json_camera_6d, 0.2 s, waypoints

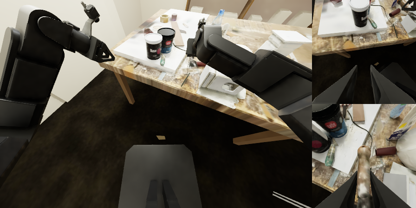R 198 -276 485, 5 -16 99, 100 8 -4, 29. L -193 -195 360, 38 -7 92, 82 49 -30, 32. Base. Camera 418, 0 -51 -86
{"right": {"position": [0.198, -0.276, 0.485], "rotation": [0.074, -0.983, -0.165, 0.996, 0.082, -0.040], "gripper": 0.029}, "left": {"position": [-0.193, -0.195, 0.360], "rotation": [0.432, -0.867, -0.248, 0.817, 0.492, -0.299], "gripper": 0.032}, "base": [0.000, 0.000, 0.000]}

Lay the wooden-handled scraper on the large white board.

{"right": {"position": [0.186, -0.295, 0.504], "rotation": [0.106, -0.980, -0.170, 0.991, 0.119, -0.065], "gripper": 0.019}, "left": {"position": [-0.193, -0.195, 0.360], "rotation": [0.432, -0.867, -0.250, 0.817, 0.493, -0.299], "gripper": 0.032}, "base": [0.000, 0.000, 0.000]}
